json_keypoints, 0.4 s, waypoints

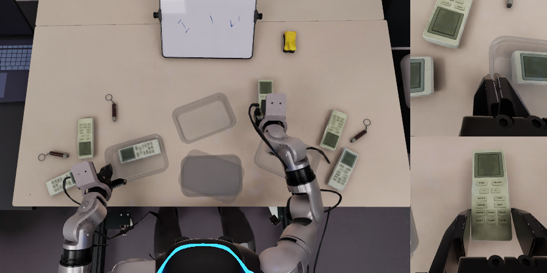R 397 -181 46, 73 -4 -68, -4 -100 1, 43. L 243 280 35, 71 6 -70, 25 -95 18, 2. Camera 153 -13 846, 21 1 -98, -2 -100 -2
{"right": {"points": [309.7, -176.1, 127.7, 398.5, -149.2, 45.3, 395.7, -212.2, 45.8]}, "left": {"points": [157.7, 273.1, 118.8, 245.9, 269.5, 36.8, 240.3, 290.9, 32.8]}}

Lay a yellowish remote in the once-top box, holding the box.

{"right": {"points": [285.9, -136.1, 156.2, 359.4, -87.5, 74.1, 368.3, -105.4, 73.9]}, "left": {"points": [157.7, 273.1, 118.7, 245.7, 270.7, 36.5, 240.6, 289.7, 33.0]}}
